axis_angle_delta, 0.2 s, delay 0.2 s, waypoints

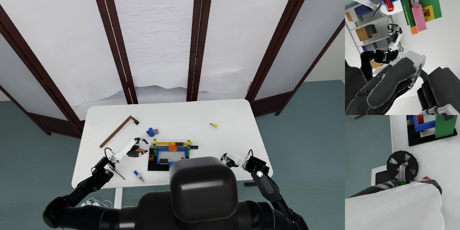R 298 -229 101, -14 73 -67, 95 -9 -30, 13, tips -18 143 184, -14 176 188, -25 143 149, -46 148 144, -68 151 138. L 378 164 198, -6 -99 -14, 95 -10 31, 31, tips 44 116 189, 44 186 194, 49 130 148, 69 134 140, 89 138 129. Camera -104 41 1182, 57 -2 -82, -4 -100 -1

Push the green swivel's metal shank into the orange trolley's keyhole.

right position: 2.1 3.5 2.5; rotation: 0.74 0.60 -0.31 25.1; gripper: 0.0
left position: -0.8 -3.2 2.7; rotation: 0.56 -0.78 -0.26 16.3; gripper: 3.1; thumb: 0.0 0.1 0.0; index: 0.0 -0.1 0.0; middle: 0.0 0.0 0.0
